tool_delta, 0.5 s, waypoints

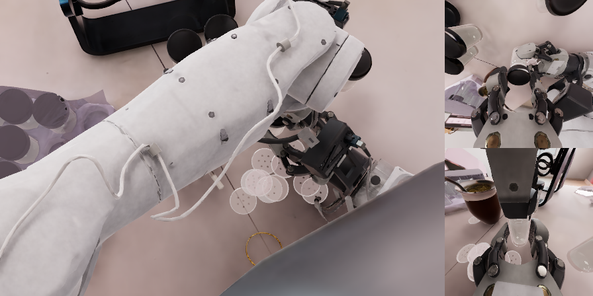R 69 929 189, -80 7 59, 59 0 81, 42. L 69 865 185, 0 100 0, 85 0 -53, 45. Camera 978, 0 99 15, 100 0 0

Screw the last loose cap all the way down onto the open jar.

R500500500500500500484 L500500508499500466485
